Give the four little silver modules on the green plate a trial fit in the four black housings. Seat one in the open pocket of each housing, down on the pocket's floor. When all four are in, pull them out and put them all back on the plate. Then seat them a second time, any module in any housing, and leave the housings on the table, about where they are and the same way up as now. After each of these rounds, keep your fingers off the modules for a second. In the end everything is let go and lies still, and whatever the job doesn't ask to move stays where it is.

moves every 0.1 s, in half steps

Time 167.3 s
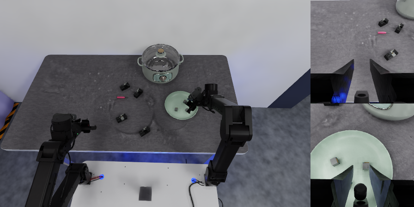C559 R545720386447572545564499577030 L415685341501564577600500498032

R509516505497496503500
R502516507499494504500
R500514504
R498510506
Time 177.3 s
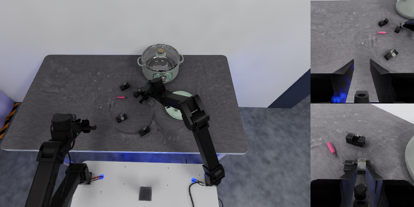C559 R475721407432553550559499581016 L415685341501564577600500498032

R503486493495500496490
R505474493
R512454492
R520436493501496503490
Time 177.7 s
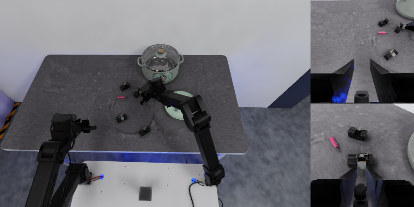C559 R477722403435561545559503581016 L415685341501564577600500498032

R525432497508496507490
R522426504515494512490
R515438512515496510490
R500452517515496510490
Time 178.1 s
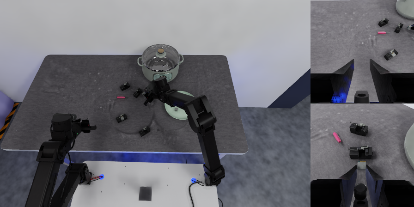C559 R482720400435562543558504581016 L415685341501564577600500498032

R489460517517496511490
R487458517517498511490
R484460520515498510490
R483462523515498510490
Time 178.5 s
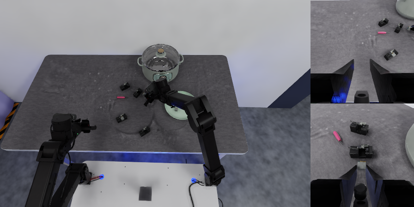C559 R483721399434562543557504582016 L415685341501564577600500498032

R482462525515498510490
R479458526517498511490
R477456528517498511490
R479456528517498511490
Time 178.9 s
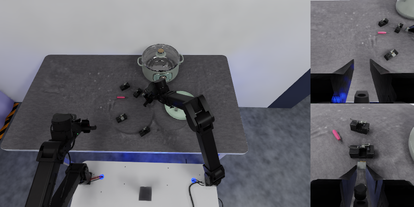C559 R481723400434562542557504582016 L415685341501564577600500498032

R484452526515500510490
R486450525515500510490
R488448525515500510490
R491450524515500510490
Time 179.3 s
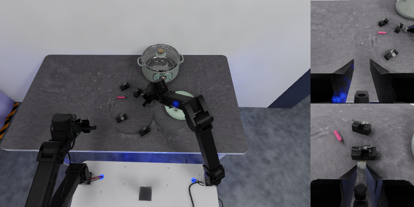C559 R480723400433562542556504583016 L415685341501564577600500498032

R491452524515500510490
R492452522515500510490
R493458519512500507490
R496470511509500505490
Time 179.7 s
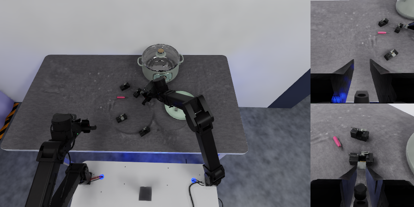C559 R479719402432558545556501583016 L415685341501564577600500498032

R496482505505500504490
R499492502
hold
hold
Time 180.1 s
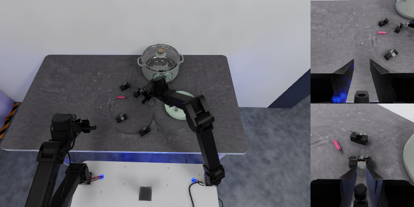C559 R478717403431556546556500583016 L415685341501564577600500498032

hold
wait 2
R492502505500498500490
R483504511
R478514513500494500490
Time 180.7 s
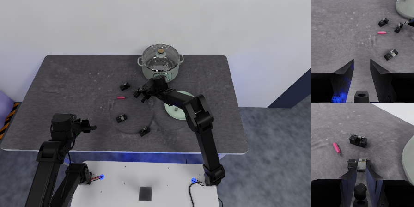C559 R477716405430555547556500583016 L415685341501564577600500498032

R482526508499494497490
R489524502
R494520500
R496518500
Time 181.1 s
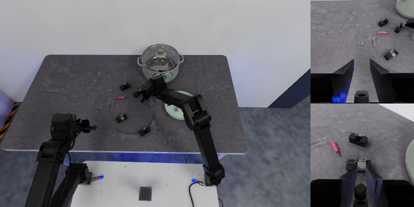C559 R476719406430555545555501584016 L415685341501564577600500498032

R496516500
R495516502
R494518504
R495522502
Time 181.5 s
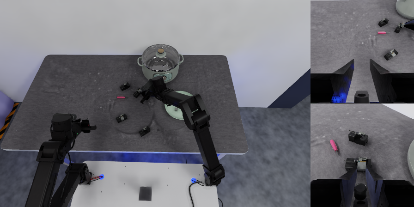C559 R476721406430555545555501584016 L415685341501564577600500498032

R496522500
R496522499
R499522497
R500522496
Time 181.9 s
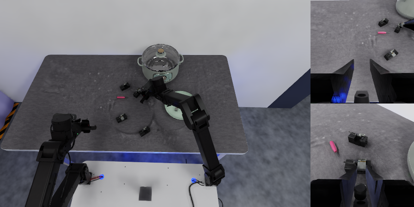C559 R475721407429554546554500584016 L415685341501564577600500498032

R500522496
R500522496
R501520496495500496490
R502520494495500496490
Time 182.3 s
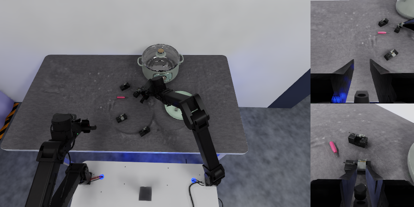C559 R475721407429553546554500584016 L415685341501564577600500498032

R503520493495500496490
R505520493495502496490
R502518494495502496490
R503518493495500496490
R503518493495500496490
R502518494
R502516494
R502516494
R502516494
R502516494
R502516494
R502516494
R503508493
R503498493
R505486493
R505474493
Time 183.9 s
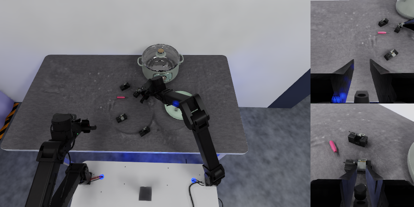C559 R475721407430555546554499584016 L415685341501564577600500498032

R514456490
R521440491
R526436493505500504490
R526444495508498507490
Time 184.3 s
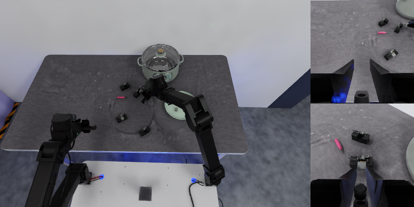C559 R478717402432559543554502584016 L415685341501564577600500498032

R522460500508498507490
R509472505508498507490
R497476507510498508490
R495474509510498508490
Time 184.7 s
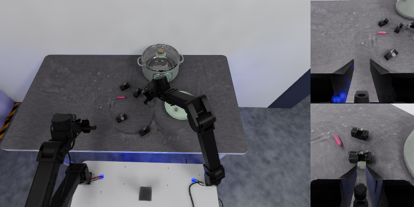C559 R481718401432559542554503584016 L415685341501564577600500498032

R492474510509498505490
R487478512509498505490
R487480512509498505490
R487480517509500505490
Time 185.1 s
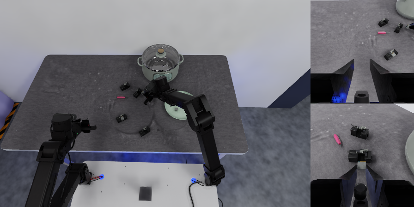C559 R481720402432560542554503584016 L415685341501564577600500498032

R485476518511500506490
R487474518511500506490
R492472516508500507490
R494468515508500507490
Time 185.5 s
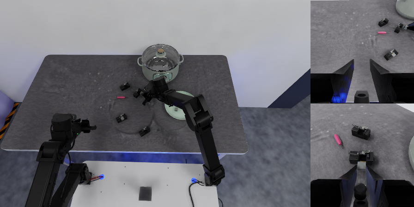C559 R479721402431559542554502584016 L415685341501564577600500498032

R495468513508500507490
R495468513509500505490
R495468513509500505490
R498472512507500505490
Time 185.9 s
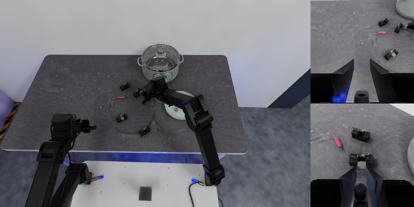C559 R478720403431558543554501584016 L415685341501564577600500498032

R499480508505500504490
R499486504
R497492501
R498496499
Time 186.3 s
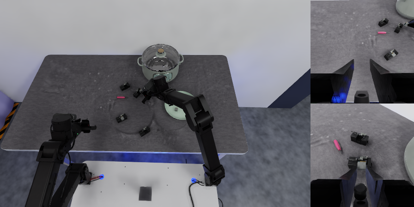C559 R478718404430556544554501584016 L415685341501564577600500498032

hold
hold
R490502503
R483504506
R483518506500502500490
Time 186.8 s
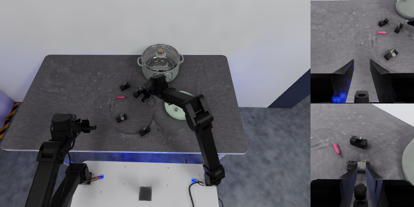C559 R477716405429554545554500584016 L415685341501564577600500498032

R488534504
R495530502
R499522504
R498520506
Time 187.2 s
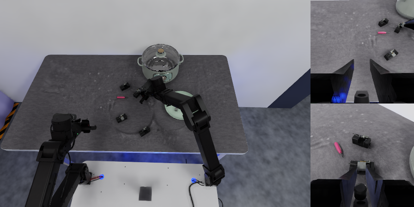C559 R474719405429555544553501585016 L415685341501564577600500498032

R500526506
R500528504
R500526504
R500524504
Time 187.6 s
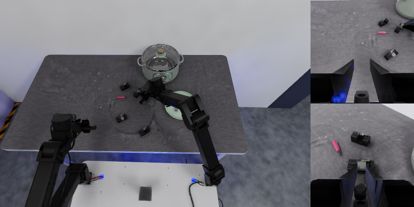C559 R474722405429555545554501584016 L415685341501564577600500498032

R501520503
R502516501
R502512501
R502512501
R504512501
R504512501
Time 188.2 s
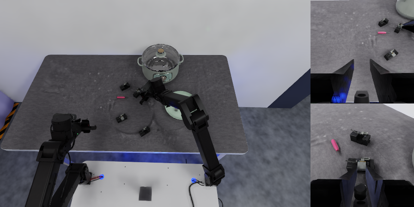C559 R474723406429555545554500584016 L415685341501564577600500498032

R502512501
R502508501
R502504501
hold
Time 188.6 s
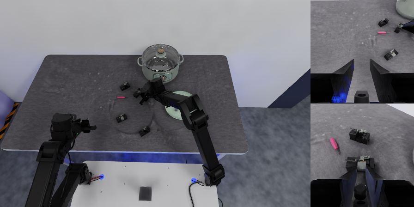C559 R474724406430555545554500584016 L415685341501564577600500498032

hold
R501502498498502499516
R500502500498502499516
R500502500498502499512
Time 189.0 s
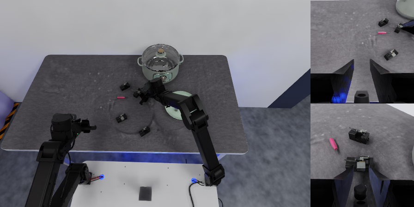C559 R474724406431556545555501583030 L415685341501564577600500498032

hold
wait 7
R506490496
R512482492
R528472483499502497500
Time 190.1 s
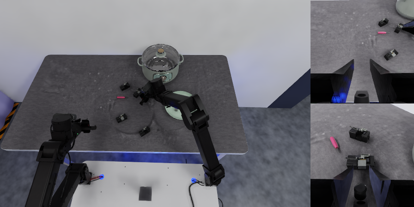C559 R475723404431557545555501583031 L415685341501564577600500498032

R541462477499506497500
R559466475498508495500
R566474473498510495500
R567482470496510494500
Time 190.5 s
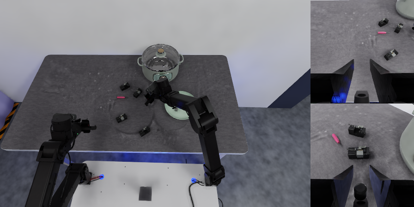C559 R486718399435560547560502580031 L415685341501564577600500498032

R567486470496510494500
R567486470496510494500
R569488470498510495500
R569490470498508495500
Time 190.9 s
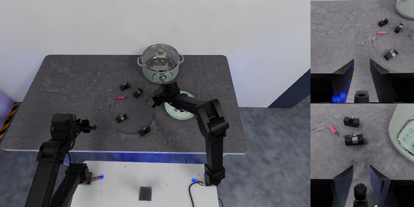C559 R498717393441564549565503576031 L415685341501564577600500498032

R569492470496508494500
R567492470496508494500
R568494468496508494500
R568496468498510495500
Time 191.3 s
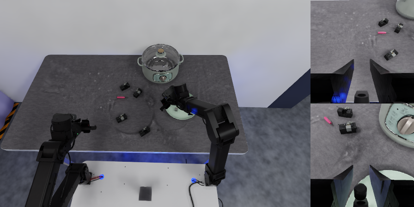C559 R511716388446567550570503571031 L415685341501564577600500498032

R568498468498510495500
R567500470496508494500
R569500470496508494500
R568502468496508494500
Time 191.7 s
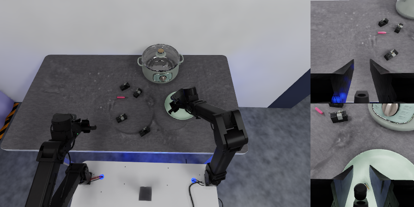C559 R524717382452571552575503566031 L415685341501564577600500498032

R566502467496508494500
R565502469496508494500
R565506469496506494500
R563510470496506494500
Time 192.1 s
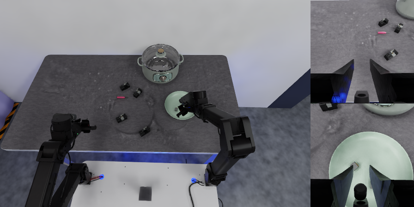C559 R537718377459575552580502560031 L415685341501564577600500498032

R556510472497506497500
R535504481
R527506485501500498500
R525508486501500498500
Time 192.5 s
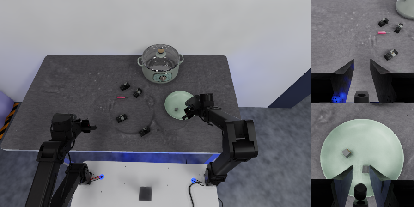C559 R545721374463577552582501557031 L415685341501564577600500498032

R519504488
R513504494500500500500
R510508497
R508508497500500500500
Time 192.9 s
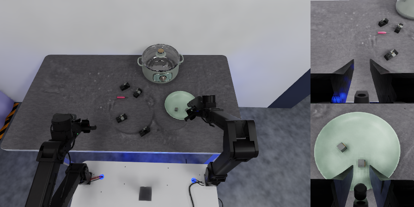C559 R548723373464578552583501556031 L415685341501564577600500498032

R501510498
R495508502
R495510502
R497508503
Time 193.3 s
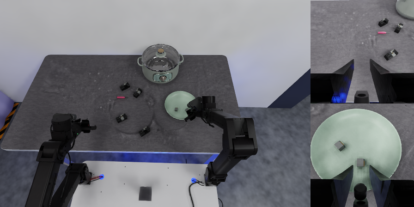C559 R548725373464578552583501556031 L415685341501564577600500498032

R497510503
R497508503
R497504501
hold
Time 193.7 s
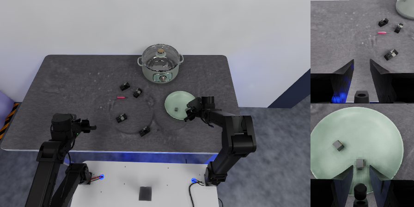C559 R548727374464578552583501556031 L415685341501564577600500498032

hold
hold
hold
R499498497502500501478
R498498499502500501478
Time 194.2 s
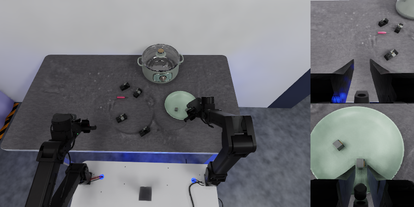C559 R548727374464578552583501556019 L415685341501564577600500498032

R500498500500500500487
R500496500500500500494
R501486498500500500494
R503476497502500501494
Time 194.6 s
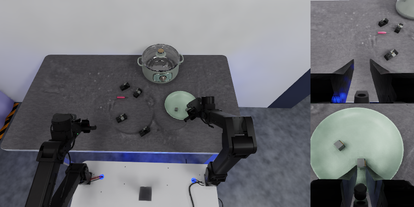C559 R548725373464577552583500556015 L415685341501564577600500498032

R495462485
R486454474503500503490
R472458462503500503490
R460468453503500503490
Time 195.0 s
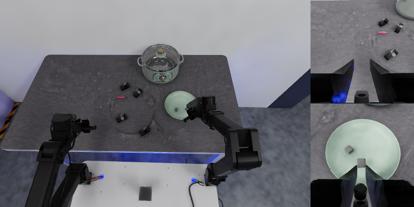C559 R545717370463575555583499556015 L415685341501564577600500498032

R451476449503502503490
R450478451502502505504
R449484453502504505490
R449486455503504503494
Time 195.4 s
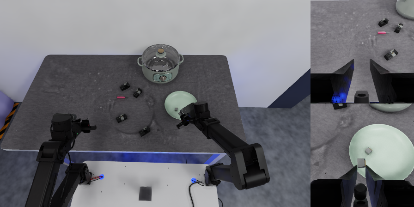C559 R534712359460572556582500557015 L415685341501564577600500498032

R448490457505504504494
R447488459507504505494
R446490461507504505490
R446490462507504505490
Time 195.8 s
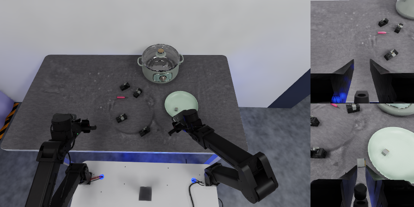C559 R522711350458569559582500558015 L415685341501564577600500498032

R446494462505506504490
R446494462507506505504
R445496464507506505490
R444498466507506505494
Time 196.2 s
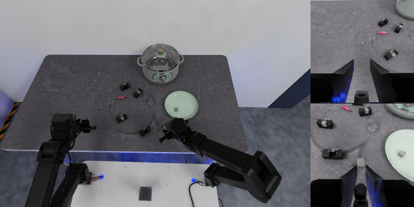C559 R512710343457567560581500558015 L415685341501564577600500498032

R442500467507506505494
R441502469509506505494
R439502475509506505490
R443500481509506505490
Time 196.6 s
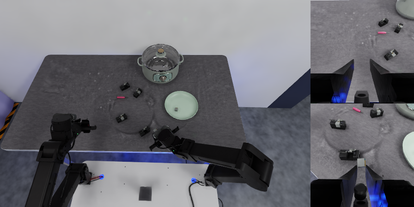C559 R499712334455564563581499559015 L415685341501564577600500498032

R462496492507506505490
R471500498507506505504
R468504499505506504500
R475504499505504504490
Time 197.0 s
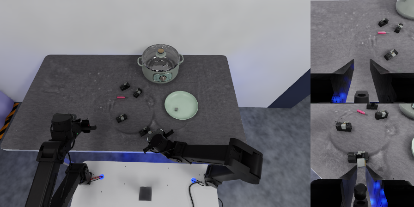C559 R493714333456562565582499557015 L415685341501564577600500498032

R479504505505504504490
R482506508506504502504
R486506508504504501490
R489504511504504501494
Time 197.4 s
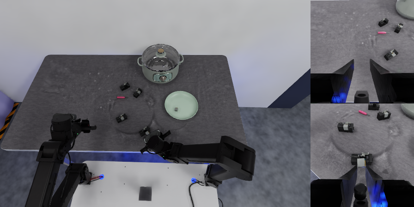C559 R489716333455561566582499557015 L415685341501564577600500498032

R493506512504502501494
R495504513504502501494
R495504513
R497508514
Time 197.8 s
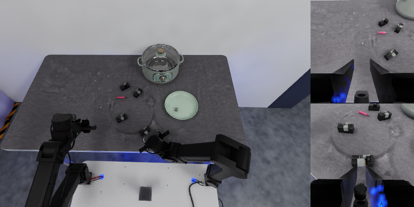C559 R488717334455560566583500556015 L415685341501564577600500498032

R496508511
R497502507
R498498506
R499498504
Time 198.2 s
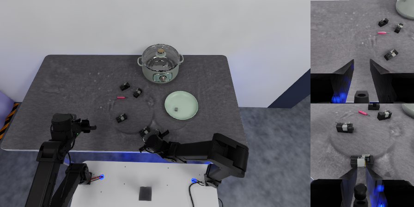C559 R488718335455560566583500556015 L415685341501564577600500498032

R499498504
hold
hold
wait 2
R499504508
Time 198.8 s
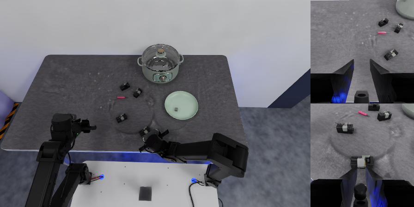C559 R488718336455559567583500556015 L415685341501564577600500498032

R497508518500504500490
R496514516
R496518511500504500504
R498512506
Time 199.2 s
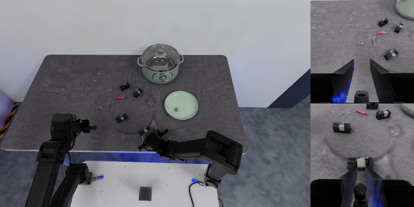C559 R487720338457560567584499555015 L415685341501564577600500498032

R499510504500502500490
R500510504
R500514504500500500504
R500514504500500500490
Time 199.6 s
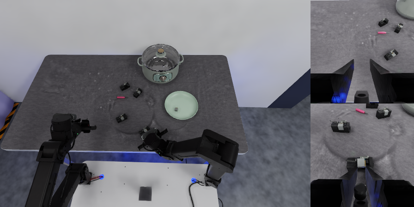C559 R486722339457559568584499554015 L415685341501564577600500498032

R500516500500500500494
R501518498500500500494
R503512499500500500494
R503506499
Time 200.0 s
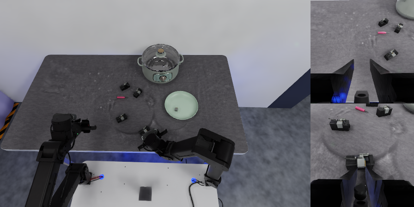C559 R486724339457559568584500554015 L415685341501564577600500498032

R503504499
R503504497
R503504497
R503504497
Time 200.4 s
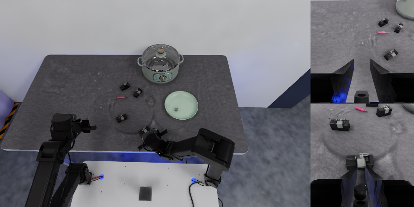C559 R486724339457559568584500554015 L415685341501564577600500498032

R503502499
hold
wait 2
R500500500500500500517
R501500498500500500517
